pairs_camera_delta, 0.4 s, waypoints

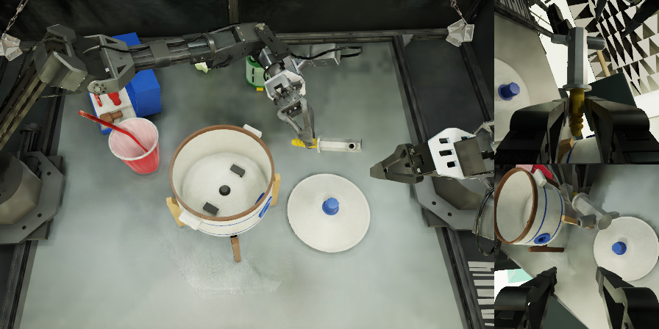R 205 8 576, -63 29 72, 73 -8 67, 43. L 108 -39 676, 44 87 -24, -33 -9 -94, 16. Camera 778, 0 -44 -90

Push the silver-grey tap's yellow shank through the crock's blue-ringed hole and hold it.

R: position x=+0 y=-17 z=+6 rotation rx=+14.6 ry=-8.4 rz=-9.3 grip=-1 | L: position x=-11 y=-6 z=-25 rotation rx=-14.8 ry=+7.3 rz=-0.5 grip=-16
